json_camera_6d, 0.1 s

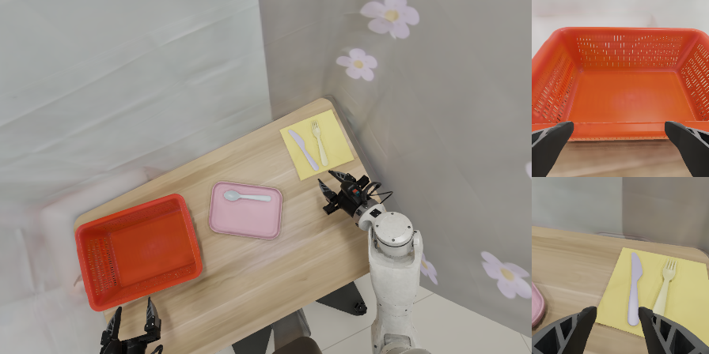R 178 6 783, -48 -54 69, 78 -62 7, 39. L -362 362 731, -21 -69 69, 96 -29 0, 82. Camera 906, 0 -13 -99
{"right": {"position": [0.178, 0.006, 0.783], "rotation": [-0.393, -0.577, -0.716, 0.785, -0.616, 0.066], "gripper": 0.039}, "left": {"position": [-0.362, 0.362, 0.731], "rotation": [-0.199, -0.662, -0.722, 0.957, -0.289, 0.000], "gripper": 0.082}}

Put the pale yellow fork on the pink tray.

{"right": {"position": [0.187, -0.038, 0.814], "rotation": [-0.284, -0.666, -0.690, 0.896, -0.440, 0.056], "gripper": 0.033}, "left": {"position": [-0.362, 0.362, 0.731], "rotation": [-0.199, -0.662, -0.722, 0.957, -0.289, 0.000], "gripper": 0.082}}
